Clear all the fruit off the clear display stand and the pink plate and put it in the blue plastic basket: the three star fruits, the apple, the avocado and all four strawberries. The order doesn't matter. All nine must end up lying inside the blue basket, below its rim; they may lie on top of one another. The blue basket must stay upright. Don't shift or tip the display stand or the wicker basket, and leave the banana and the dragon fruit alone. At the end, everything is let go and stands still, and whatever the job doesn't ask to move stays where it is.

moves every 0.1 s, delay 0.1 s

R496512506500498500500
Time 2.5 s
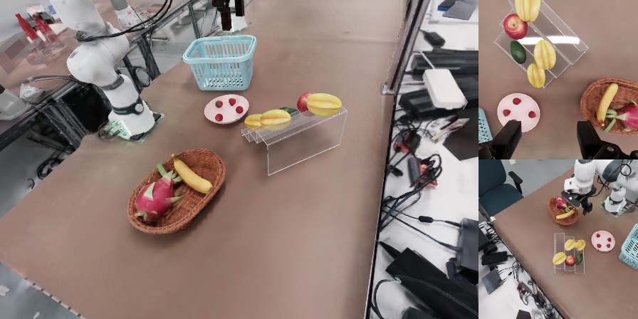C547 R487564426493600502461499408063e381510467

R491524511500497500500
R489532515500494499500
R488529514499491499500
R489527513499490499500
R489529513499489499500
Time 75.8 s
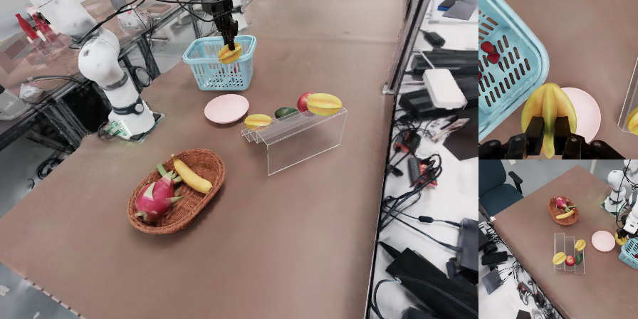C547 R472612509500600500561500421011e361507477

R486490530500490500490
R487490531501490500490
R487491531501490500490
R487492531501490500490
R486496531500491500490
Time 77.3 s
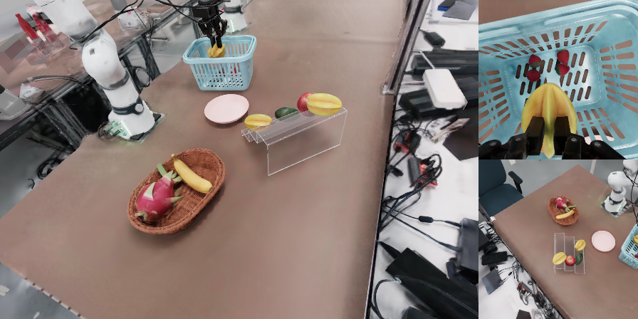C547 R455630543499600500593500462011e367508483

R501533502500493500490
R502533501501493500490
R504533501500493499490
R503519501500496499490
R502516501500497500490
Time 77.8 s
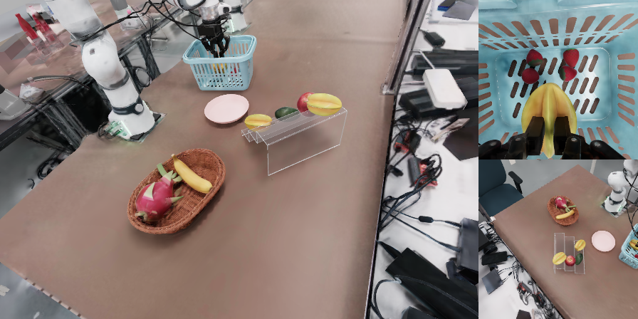C547 R455646544500600500596500473010e376509486

R502516501500497500490
R502522501500496500490
R503514501
R503507500
R502507500
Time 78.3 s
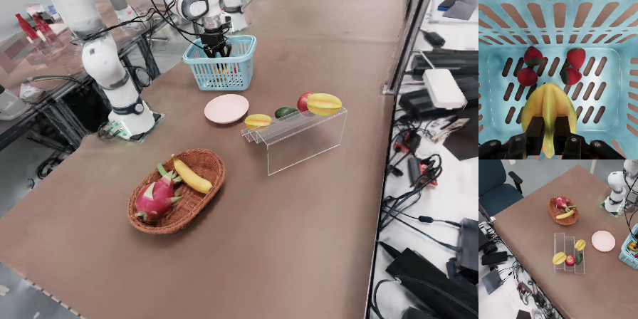C547 R455653544499600500597501477010e381511488

R502511500
R503510501501499499490
R503506501
R502506500
R502507500
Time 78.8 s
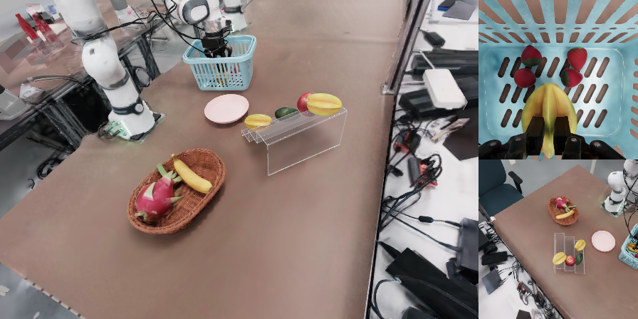C547 R455657544500600500598500478010e384511489

R502508501
R502504501
R502501501
R502499500
R502499500
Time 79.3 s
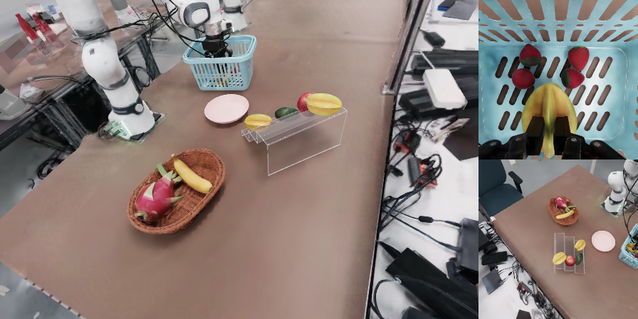C547 R455660544500600501598500478010e385512490

hold
hold
hold
R500499500500499500526
R500499500500499500526
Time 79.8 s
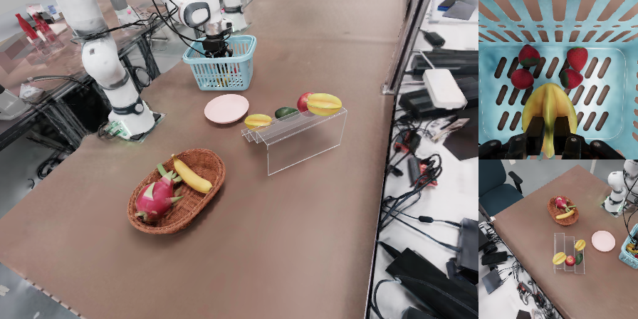C547 R456659544500600501598500479011e385512490

R500499500500500500525
R500500500499500500519
R500500500500500500513
R500500500500500500507
hold
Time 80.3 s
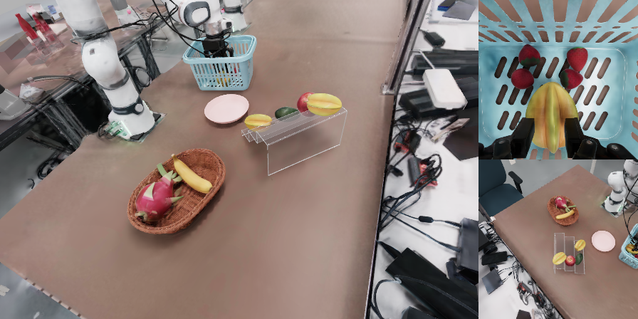C547 R456659544500600500598500479036e384512489

hold
hold
R500482500500502500500
R501463499501504500500
R503445494501508500500
R504443490501511500500
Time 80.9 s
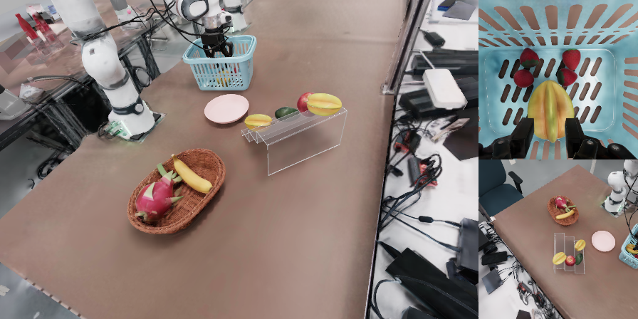C547 R457646543501600502596499473036e377510487

R510449483501514500500
R515452479502515500500
R518461474502514500500
R519468473502513500500
R518478474501512500500
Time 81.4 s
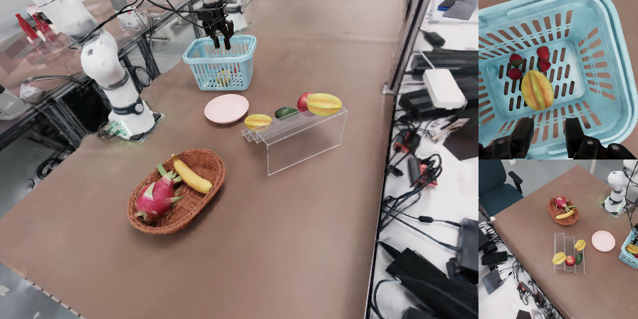C547 R465623532503600504586500449036e364507480

R518481475501511500500
R511489484501507500500
R512491483501507499500
R515491478501510499500
R513493482500507499500
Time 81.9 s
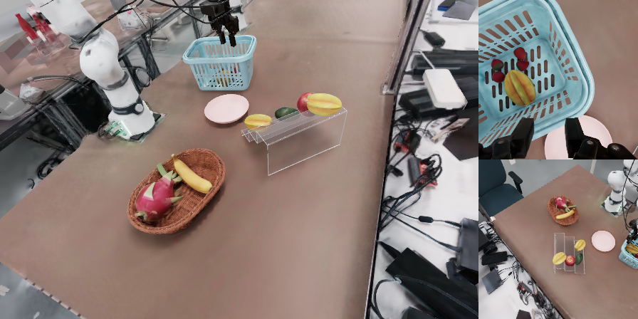C547 R473617521505600506575500434036e363507479

R513495482500506500500
R515496482501509500500
R523495470501512499500
R522496470501512499500
R520498475500512499500
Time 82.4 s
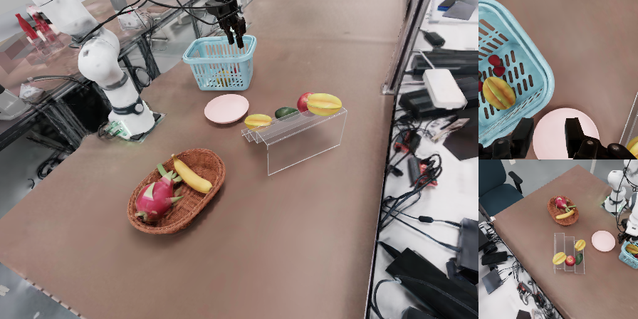C547 R482614509507599507563501422036e365507478

R521498473500512498500
R522499471500512498500
R521500472501512499500
R521500473501512499500
R522500473500511499500
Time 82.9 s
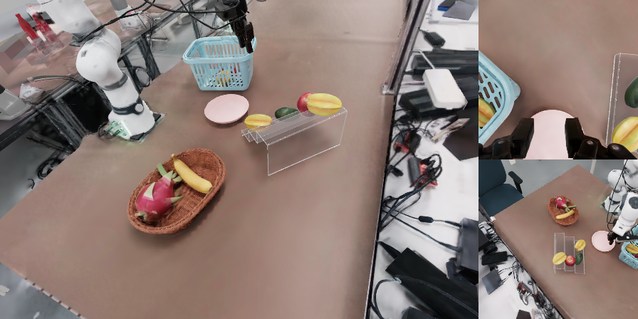C547 R493613494512599507544501410036e371508477

R521500473500511498500
R522500473500512498500
R522500472500512498500
R521500472500512499500
R521500473500512499500
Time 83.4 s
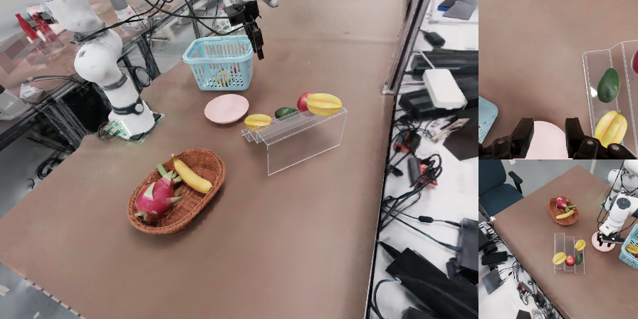C547 R503613480516599505523501403036e378509475

R521499472500512499500
R522499472500511499500
R522500472499511498500
R522500472499511498500
R521500472499511499500
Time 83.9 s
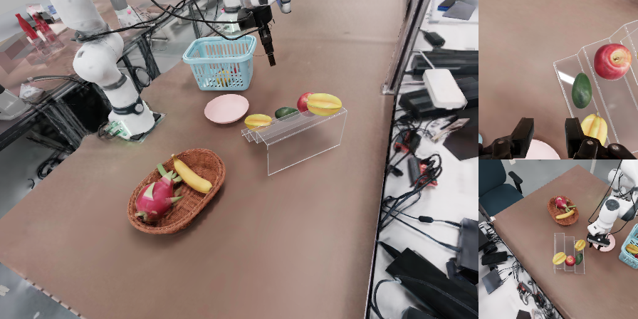C547 R514613466520598501502501400036e386511473

R522499472500511499500
R522499471500511499500
R520500473499510499500
R521500473499510499500
R521500472499510499500
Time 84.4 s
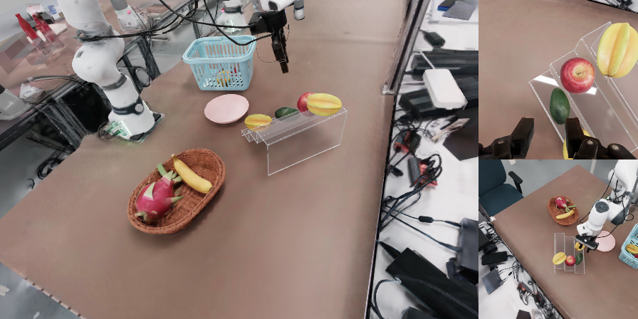C547 R525613452522598497482501402036e395515471

R522499471500510499500
R521499472499509499500
R521499473499509499500
R521500472499509500500
R521499472499508500500
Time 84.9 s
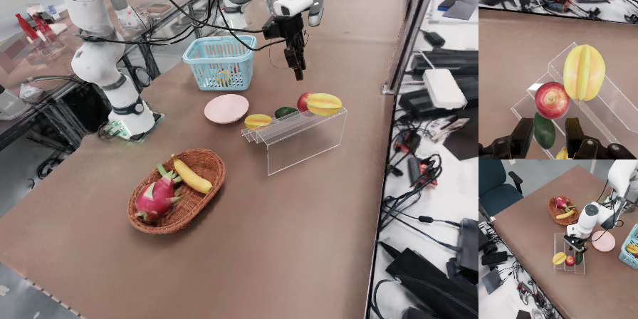C547 R535613437523597492466501406036e404520468

R513499483500504500500
R510499487500503500500
R510499487500504500500
R513499483500505500500
R509502488
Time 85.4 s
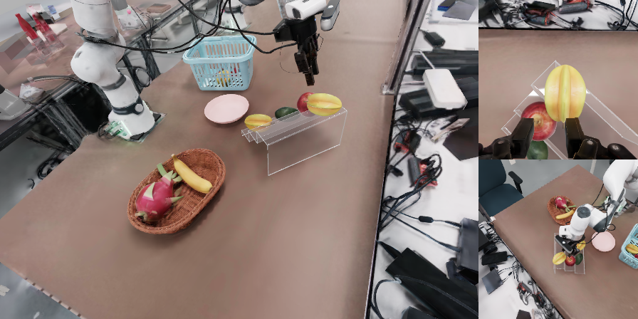C547 R542613428523597490458500409036e410525466

R507502492500502500500
R506502494
R506503494
R505504494
R504502494500501500500
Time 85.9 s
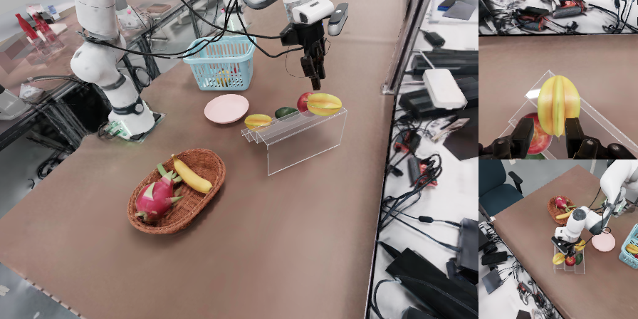C547 R545614424523597489457500410036e414528465

R504502495
R505503495
R504502496
R502501498
hold
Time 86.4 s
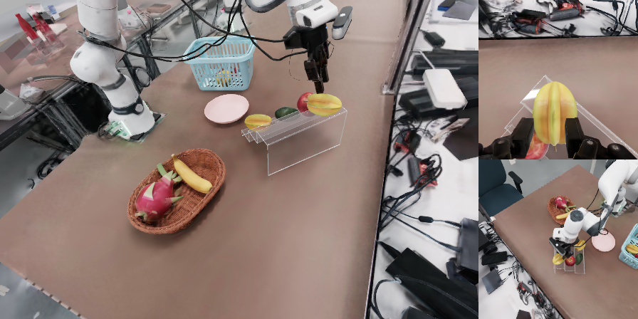C547 R547615422523597489456500410036e416530464

hold
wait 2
R500502499500501500500
R502505498
R503507498500502500500
R504508498
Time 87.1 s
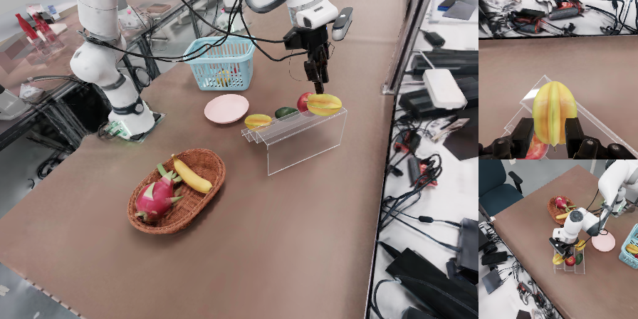C547 R547617422523597489455501411036e417531464

R504507497499502500500
R503504498
R503505498
R502506498
R502508497
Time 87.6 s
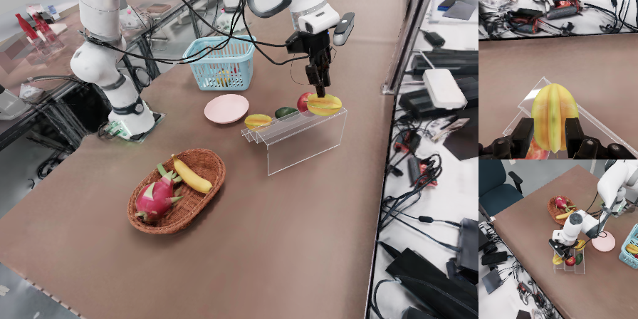C547 R548620422522597488453500412036e418532464

R503508498
R503507499
R503507499
R503508498
R503508498
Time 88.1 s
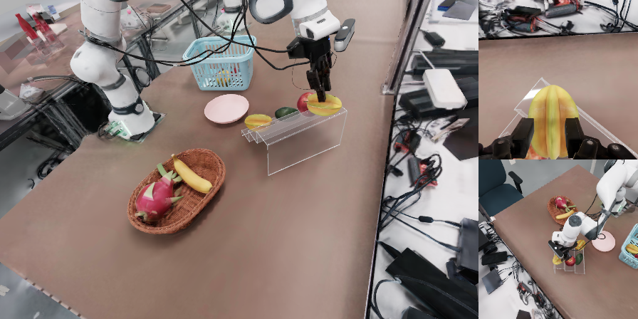C547 R549623421522597488453500412036e420534463

R502504499
hold
hold
hold
R500500500501500500464
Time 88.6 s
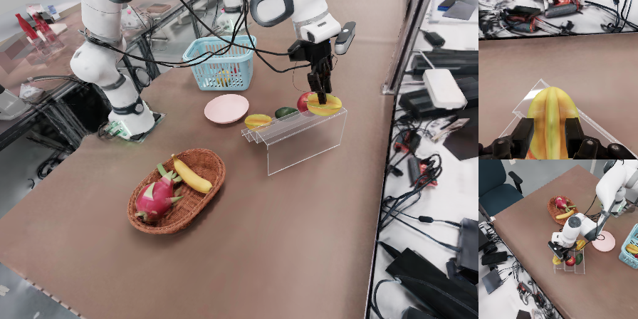C547 R549624421523597488453500412036e420534463

R500500500501500500464
R500499499500500500466
R501499500500500500473
R501499500500500500479
R500500499500500500485
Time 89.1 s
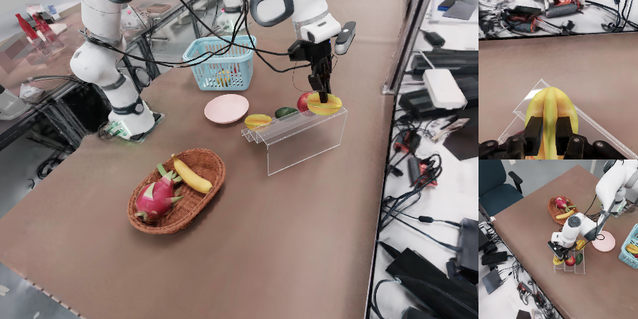C547 R549624421523597489453500412011e420534463

R500500499500500500489
R500500500500500500490
R500500500500500500491
R500500500500500500491
R494489505
R487479510
R479476520
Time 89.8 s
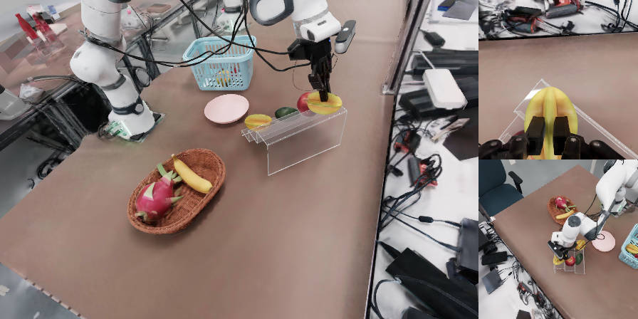C547 R548620422523597489453501412009e418532464

R476483525499498500491
R485495517
R487496517499497500491
R483493520500494501491
R486494518500495501491
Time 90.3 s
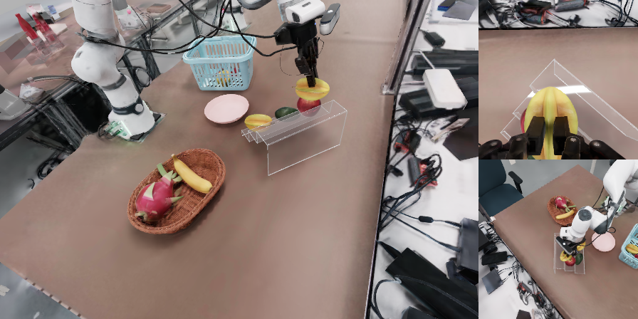C547 R539615433523597489459500409009e409523468

R484493518500495501491
R484496519499494502491
R478494530500492502491
R476490531499491501491
R477494527499490501491
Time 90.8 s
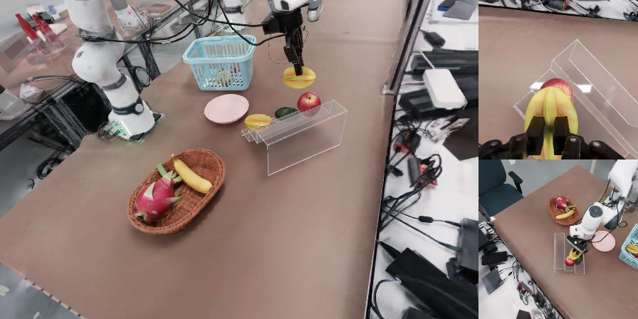C547 R530610446521597492471498404009e400517471

R478496527499490501491
R480495529499490501491
R479494527499490502491
R478495527499490502491
R478496528499490502491
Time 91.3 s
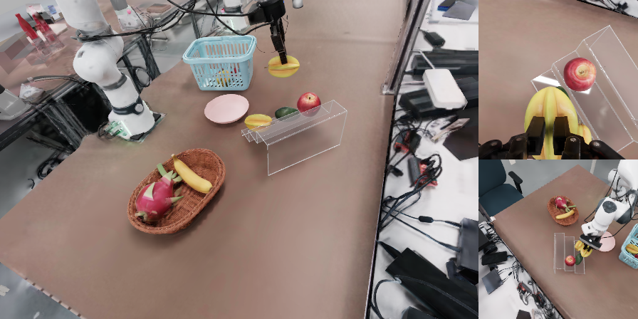C547 R520608461520598494490496401009e389512473

R478495528499489501491
R478495528499488502491
R478495527499488502491
R479496528498489502491
R479495528498489501491
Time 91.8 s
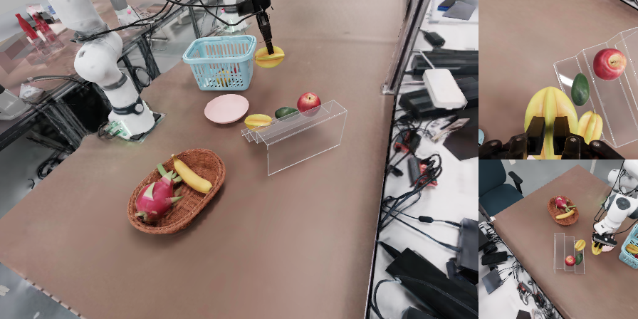C547 R510605476518598496512494401009e380509475

R478495528498488501491
R478495527499488501491
R478496527499488501491
R479496528498488501491
R478495529498488501491
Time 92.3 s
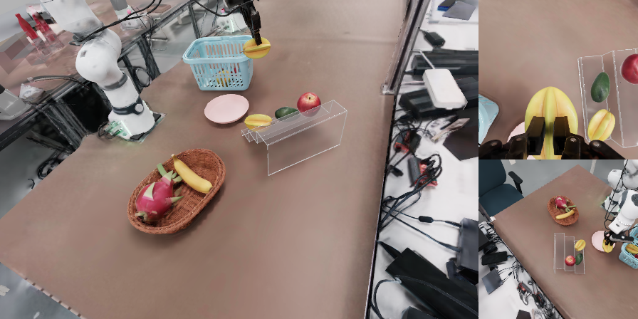C547 R499603491517598496534491406009e371508477

R478495528498488501491
R479495526498488501491
R479496527498488501491
R479496528498488501491
R478497528498488501491
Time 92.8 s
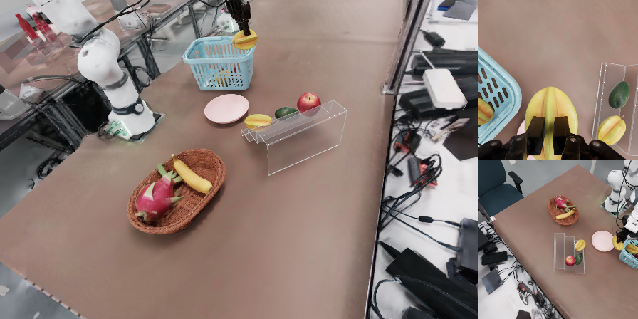C547 R489600506516599496555488417009e364507478

R479497527498488501491
R480500528498488501491
R480502528498488501491
R480506527498488500491
R481508527498489500491
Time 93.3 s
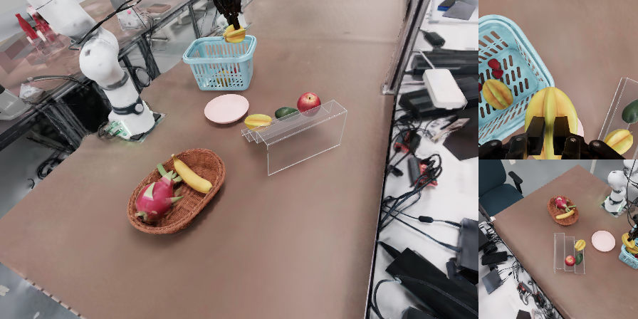C547 R478600521516599495572485432009e359507478

R483512527499489500491
R485516526498489500491
R488521523498489499491
R490525522498490499491
R493528519499490499491
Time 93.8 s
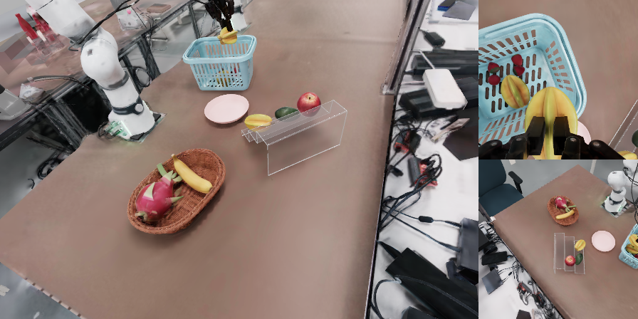C547 R471609534517598495584483449009e359507480

R495530516498490500491
R497532513498491500491
R499533512498491499491
R501533509499491499491
R501534507499491499491
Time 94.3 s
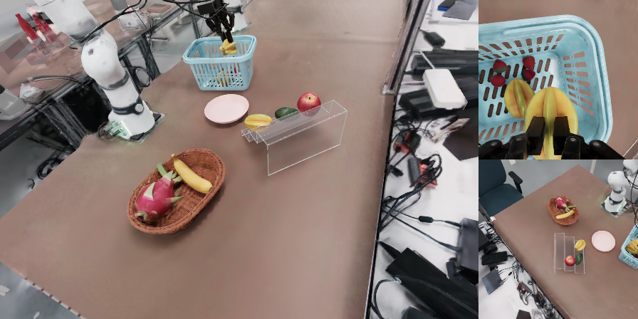C547 R469625541518598495592481465009e367508483

R503534505499492499491
R504535505499493499491
R505535502499493499491
R506534501499494499491
R506531500499497499491
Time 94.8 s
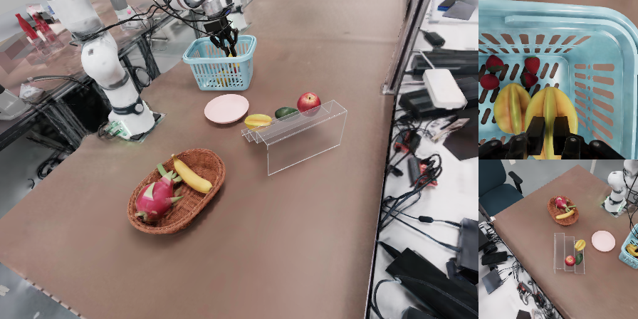C547 R471643543520598496596480479009e378510487

R505526500
R505520500
R503511500
R503509500
R502509500
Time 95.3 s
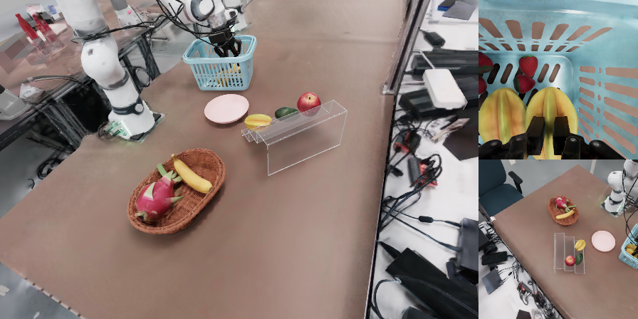C547 R473652543520598495596479479009e387513489

R502512499
R502510500
R503507500
R502506500
R502508499
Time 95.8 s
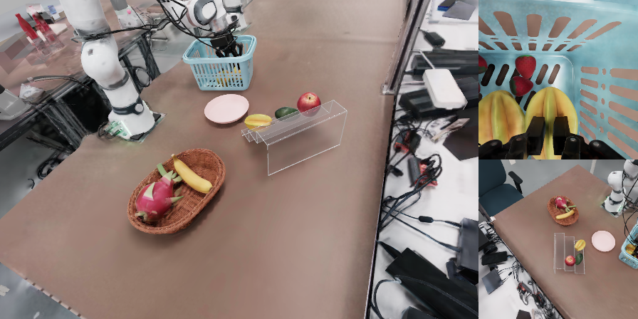C547 R474657543520598495596479479009e390514490

R501508500
R501505500
hold
hold
hold
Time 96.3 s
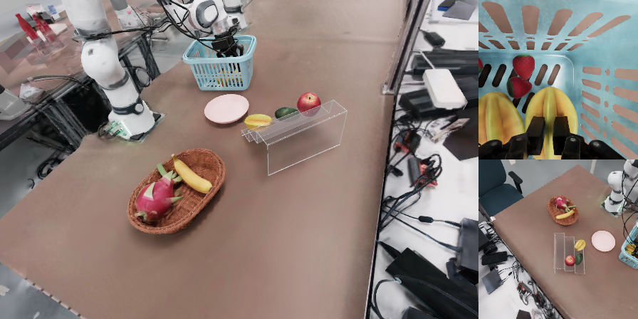C547 R474659543520598495596479479009e392515490

hold
R500499500500500500527
R500499500500500500527
R500499500501500500526
R499499500500500500520
R499500500500500500514
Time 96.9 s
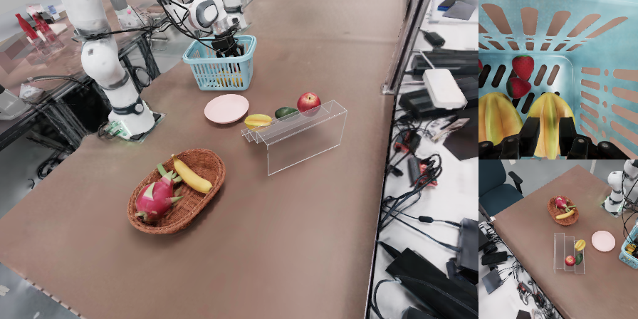C547 R474659543520598496595479479028e392515490

R500499500500500500508
hold
hold
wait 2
R500483500500502501500
R500465499500504501500
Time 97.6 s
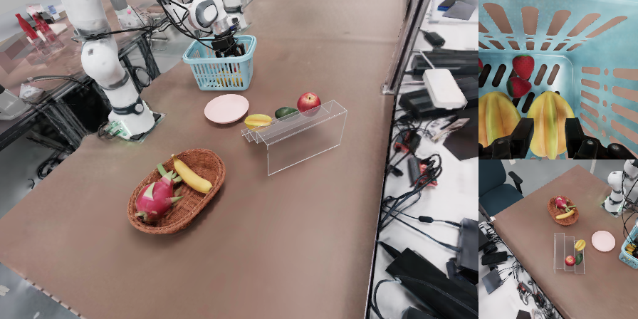C547 R474658543520598496595479478036e389513489

R500447494500509502500
R499444490500514502500
R502449482501516503500
R504452476501517503500
R505464469501516503500
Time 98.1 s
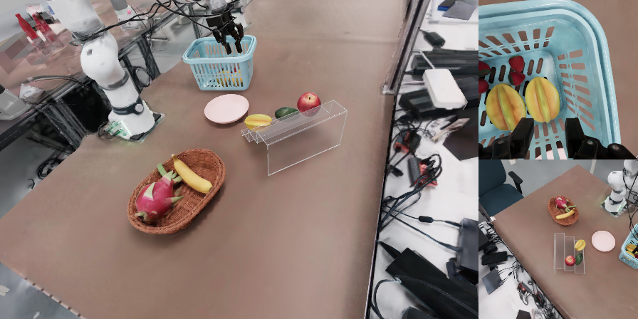C547 R475630536515599493587483455036e375509485

R506473468501515502500
R506485467501514502500
R506489467501513502500
R506494467501513501500
R506498468501513501500
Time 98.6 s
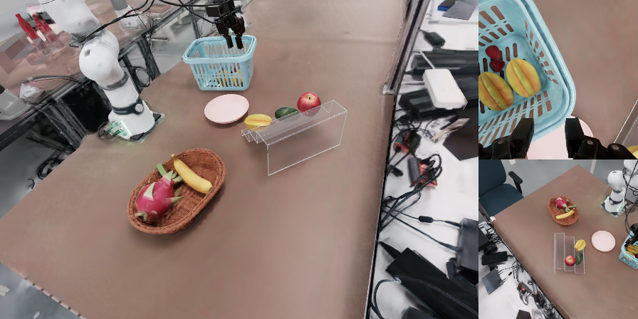C547 R479621519510599492573487433036e369508481

R506503467501514501500
R506504468501514502500
R507506468501513502500
R507508469502513501500
R508510469502513501500
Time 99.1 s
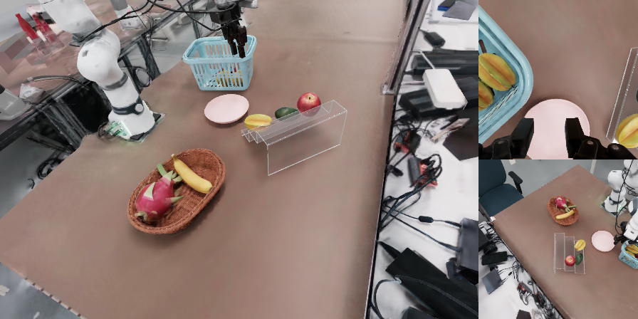C547 R482623502505600492554490417036e371508479

R507511469501513501500
R507511470501514501500
R508511470502514500500
R508511469502513500500
R507512469502512501500
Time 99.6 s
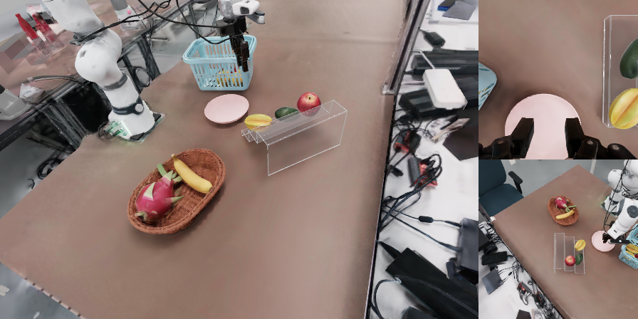C547 R485629485502600494532494405036e376508477

R507512470501512501500
R508510469501512500500
R508511469501512500500
R508511470502512500500
R509512470502511500500
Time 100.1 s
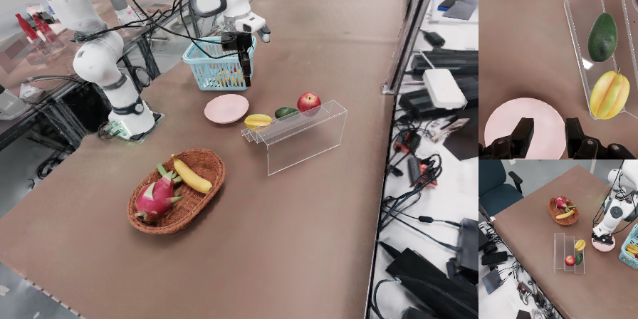C547 R488634469500600497510497401036e381510474

R508511469501510500500
R507511469501510500500
R508511470501510500500
R506507482501505500500
R505506485501504500500
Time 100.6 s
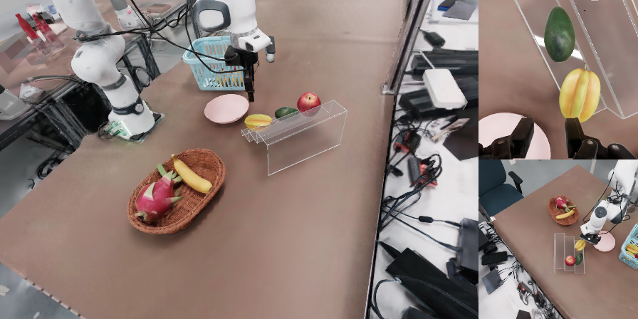C547 R492640454500600499494499400036e388512471

R504505486501505500500
R504507480500505500500
R504506486
R504505494500501500500
R502505494501502500500
